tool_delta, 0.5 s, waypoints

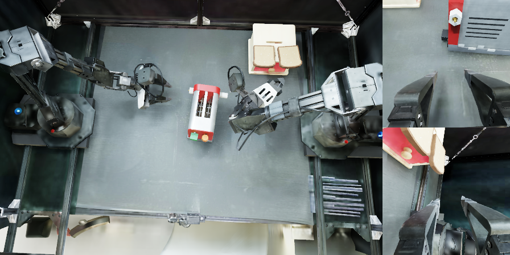R 271 856 372, 65 31 69, 30 -94 13, 32. L -87 980 395, 88 48 0, 0 -1 -100, 41. Camera 1035, -1 97 26, 100 1 0

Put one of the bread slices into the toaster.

R491463564467538481499 L500500500500500500501
